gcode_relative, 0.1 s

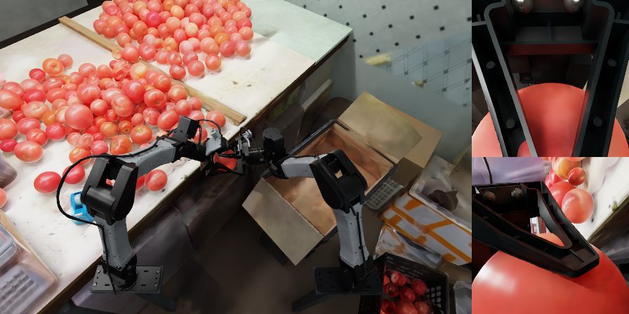R 362 53 131, -9 99 -11, -1 -11 -99, 85. L 364 43 128, 6 -86 -51, -100 -8 3, 80. Camera -165 27 923, 57 -2 -82, 0 -100 2

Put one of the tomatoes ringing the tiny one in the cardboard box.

T1 G91 G1 X0.0 Y0.0 Z0.0 A0.0 B0.0 C0.0 S83.2
T2 G91 G1 X0.0 Y0.0 Z0.0 A0.0 B0.0 C0.0 S79.4
